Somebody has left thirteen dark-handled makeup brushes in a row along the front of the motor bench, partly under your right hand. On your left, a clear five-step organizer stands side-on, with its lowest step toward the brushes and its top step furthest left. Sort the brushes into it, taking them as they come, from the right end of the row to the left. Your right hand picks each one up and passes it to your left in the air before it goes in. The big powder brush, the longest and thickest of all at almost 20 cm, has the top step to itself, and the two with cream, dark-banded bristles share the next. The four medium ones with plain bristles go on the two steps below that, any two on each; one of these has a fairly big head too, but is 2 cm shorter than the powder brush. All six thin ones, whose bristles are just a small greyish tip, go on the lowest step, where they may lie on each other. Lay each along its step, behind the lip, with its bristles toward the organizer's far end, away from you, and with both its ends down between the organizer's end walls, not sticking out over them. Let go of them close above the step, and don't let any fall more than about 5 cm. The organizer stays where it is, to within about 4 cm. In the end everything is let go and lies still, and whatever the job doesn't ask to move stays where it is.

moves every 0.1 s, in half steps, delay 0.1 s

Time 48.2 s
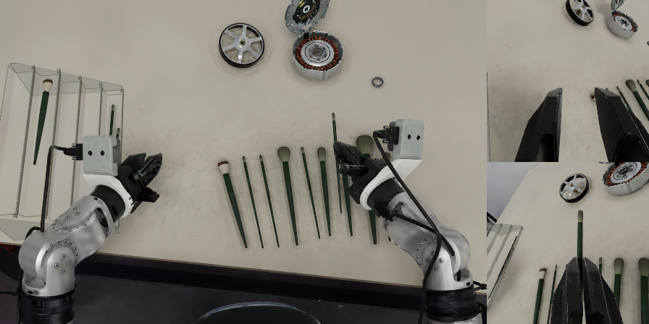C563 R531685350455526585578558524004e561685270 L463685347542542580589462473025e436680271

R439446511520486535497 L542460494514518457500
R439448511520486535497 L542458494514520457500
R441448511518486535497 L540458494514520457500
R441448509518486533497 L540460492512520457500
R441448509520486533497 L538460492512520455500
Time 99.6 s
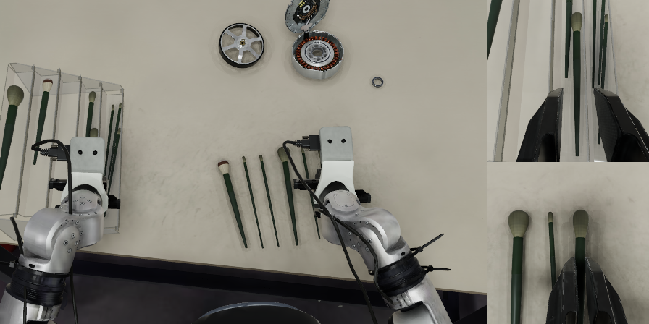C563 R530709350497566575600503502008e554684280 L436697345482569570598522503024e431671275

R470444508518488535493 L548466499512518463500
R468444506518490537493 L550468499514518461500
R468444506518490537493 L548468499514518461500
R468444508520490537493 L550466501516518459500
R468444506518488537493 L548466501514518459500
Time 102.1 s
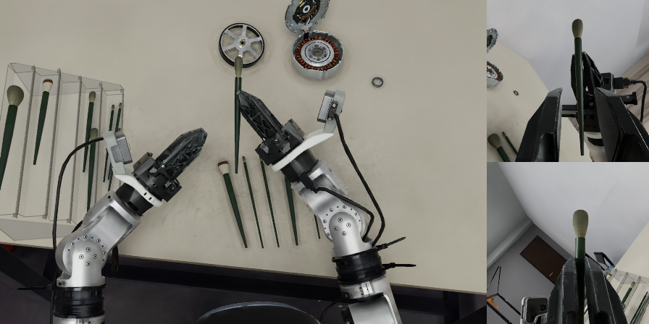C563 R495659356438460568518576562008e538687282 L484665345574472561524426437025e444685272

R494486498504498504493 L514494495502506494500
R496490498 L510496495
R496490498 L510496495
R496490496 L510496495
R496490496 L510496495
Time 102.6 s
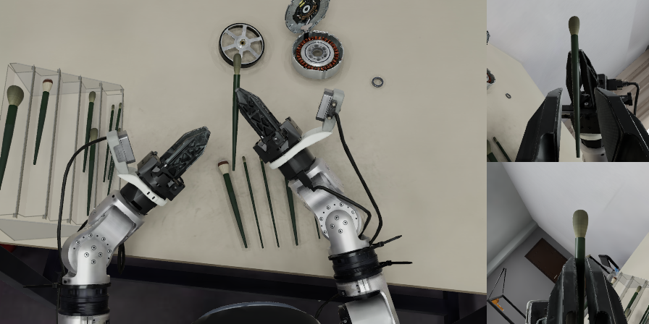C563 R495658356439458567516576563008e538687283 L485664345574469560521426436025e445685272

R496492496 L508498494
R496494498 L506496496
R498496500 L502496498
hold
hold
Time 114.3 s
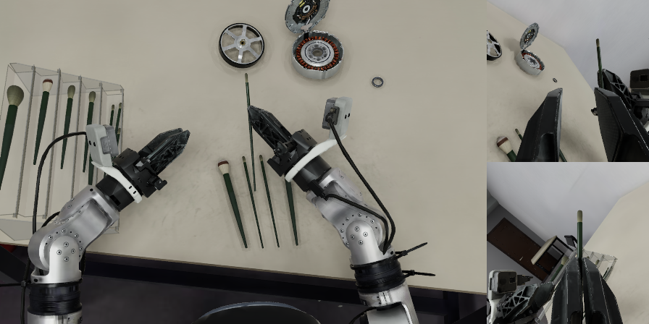C563 R499667355435479573537575555003e544688280 L477669347573494568546430445025e439681273

R492464504511496521498 L523482489507508476500
R492468502509496519498 L523486489507510478500
R492468502509496519498 L523488487505510480500
R494472502507496516498 L519490489505508484500
R494474500507498514498 L517490489503506484500
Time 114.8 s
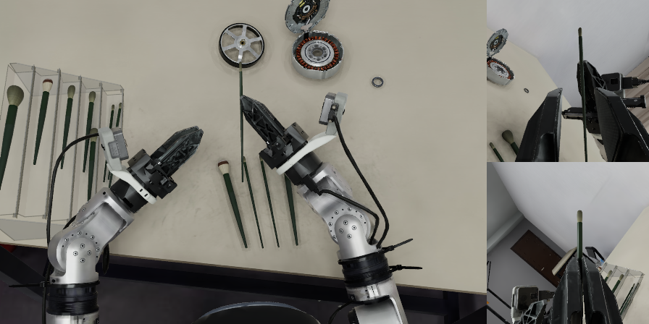C563 R496661356436465569524576561003e540688282 L482665346574478563531428438025e443683273

R498478500505498510498 L512492493503506490500
R498478500505498510498 L512494493503506490500
R496476500505496510498 L515492491503506488500
R494476500507498512498 L517488491505506486500
R496480500506498508498 L510492493503506490500
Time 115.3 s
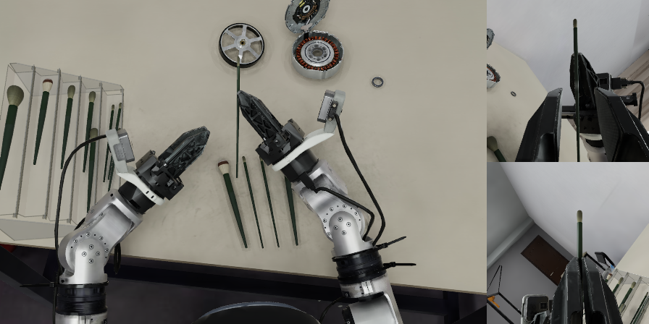C563 R495659356438459567518576563003e539687282 L485664345574471560524427436025e445685273

R498486500504500504498 L506496494500504494500
R500488498 L504498496
R500488498 L504496494
R498488498 L504496494
R498488498 L504496494
R500488498 L504496496
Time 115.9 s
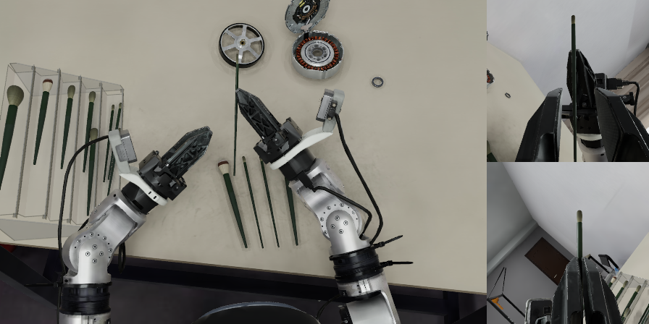C563 R495658356439457566516576563003e538687283 L486664344574469559521427435025e445685273

R500490498 L502498496
R500496498 L502500498
R498498500
hold
hold
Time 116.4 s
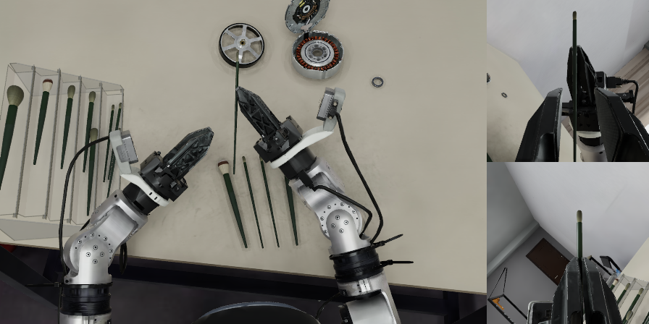C563 R495656356439456566516575564003e538687283 L486663344575468559520426435025e446685272

hold
hold
L510502501
L518504503
L536508506
L550510507
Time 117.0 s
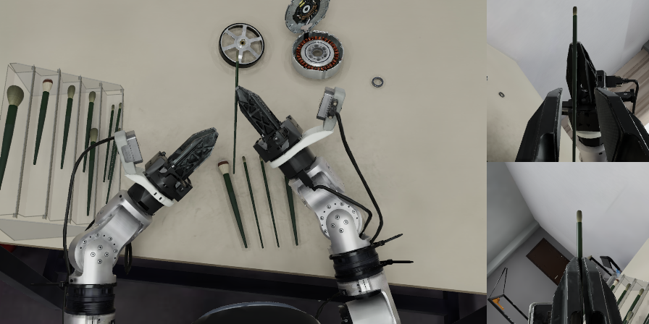C563 R495656356439456566516575564003e538687283 L489664344574468558518426435025e447686273

L548508507
L536504506
L520502503504498504474
L510500503502498504474
L504500502502500502488
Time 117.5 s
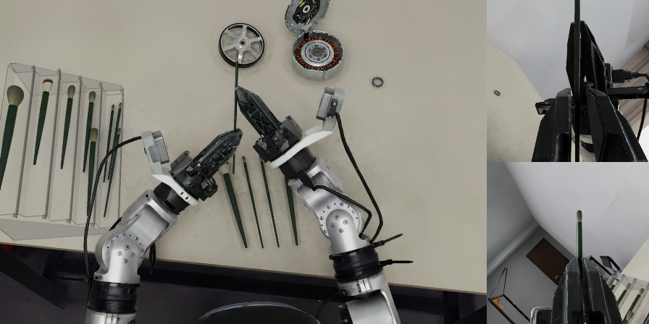C563 R495656356439456566516575564003e538687283 L496666345574468559519426435007e452687273

hold
hold
hold
R500500498500500500526
R500500498500500500526
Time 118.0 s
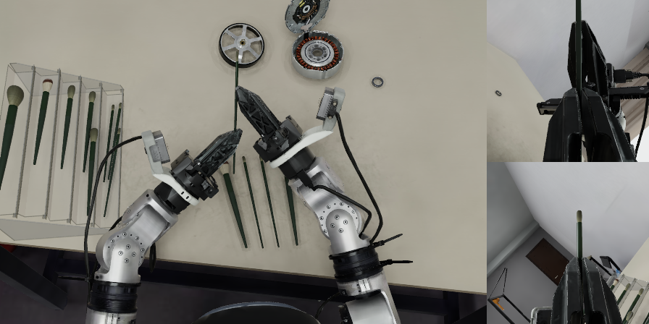C563 R495656356439456566516575564007e538687283 L496666345574468559520426435003e452687274

R500500498500498500517
hold
hold
hold
hold
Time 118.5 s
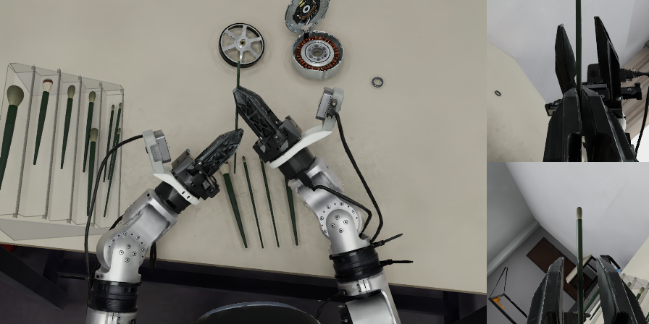C563 R495656356438457566515575564027e538687283 L497666345575468558520427435003e451687274

R512500499 L488498499
R520500499 L478496499
R530506498496504494500 L462502498495494510498
R534512496495506488500 L452506499493490516498
R526524495489508479500 L452518499491486528498
R518532497485510473500 L456526502488484531498
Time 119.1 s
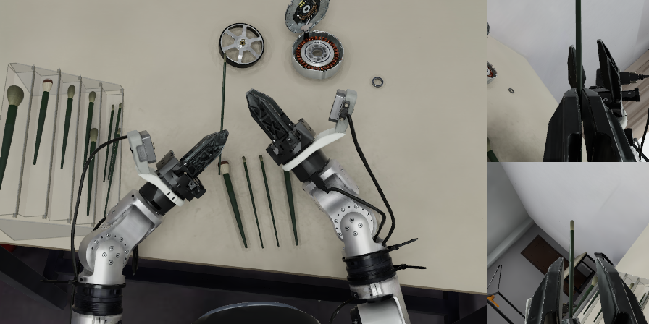C563 R500658355437461568521575562027e542687282 L490667345575476562528427437003e447686273

R512538497486512469500 L456530504486484535498
R512542497486512467500 L456532504486482535498
R510544499484512465500 L456532504486482537498
R510544499484512463500 L456532502486482537498
R512546497484514463500 L454534504486480537498
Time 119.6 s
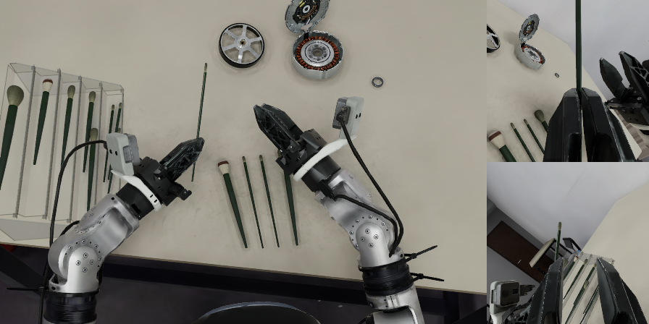C563 R503666354437484576543574551027e547688279 L481674346570503572555434449003e441683271

R514548497484514463500 L454532504486480537498
R514546497484514465500 L452532503486480537498
R516546499484514463500 L452532503486480537498
R516546499484514463500 L452528503488482537498
R516548499482514463500 L452530503488482537498
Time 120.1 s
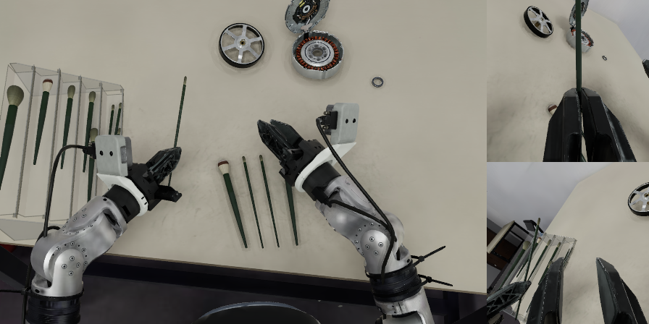C563 R505676353443510581566565538027e549687279 L472681347554530579579449465003e436680270

R516544499484514465500 L452532503488482539498
R518542499484514465500 L452532503488480539498
R518542499484514463500 L450532505488480541498
R518544499484514463500 L448532505486478541498
R518544497484514465500 L446534505486478541498
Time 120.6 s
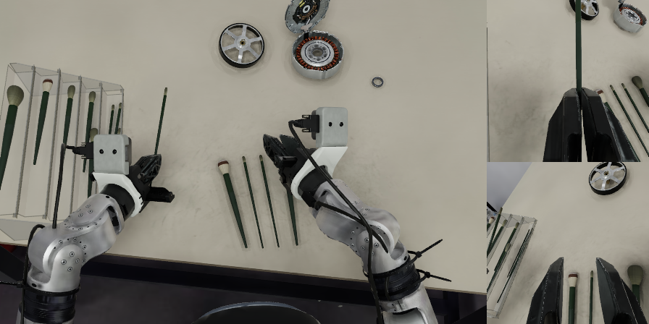C563 R508685352457534583584548524027e550686280 L463688347533550580594472479003e435677272

R518544499484514465500 L444536503486478541498
R518544499484514465500 L444536503486478541498
R520546499484514463500 L444534503486478541498
R520546497484514463500 L444532503486478541498
R522542499486514467500 L448530503488480537498
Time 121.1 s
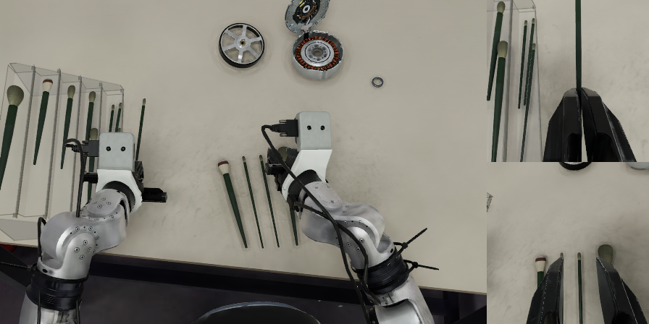C563 R511694351475553581596527512027e548685283 L454694348505564577600500493003e436675276

R518532501489512475500 L458522502492486528498
R518526501491510479500 L462518502493488524498
R516522501491508481500 L466514502495488522498
R514520503493508482500 L466512502495488520498
R512518503493508484500 L470510500495488518498
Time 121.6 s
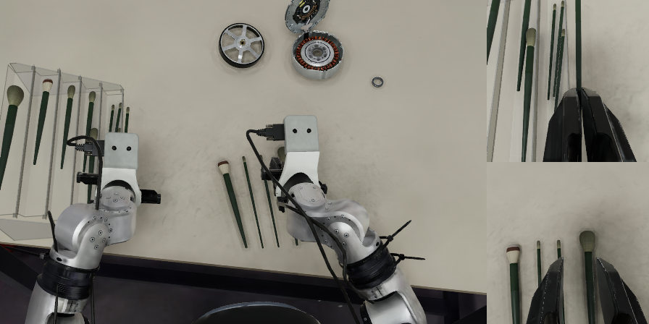C563 R513699350489562578599511506027e545684285 L448699348486568572598519500003e438675279

R512516503495508486500 L474506501497490516498
R514516501495508488500 L476506501497490514498
R514516501495508486500 L474506503497490514498
R512512503497506488500 L476506503497490512498
R510506505498504492500 L480502501497494510498
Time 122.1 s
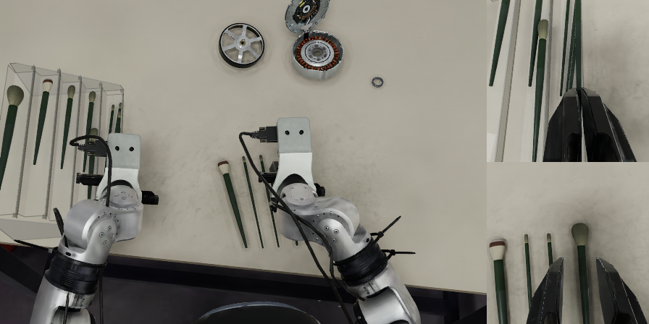C563 R514703350497566575600502502027e543684286 L445701348476568569596529504003e439675280

R508502502 L486500501500496506498
R506500502 L488496501
R506500504 L488496501
R506500504 L488496501
R506500502 L488496501
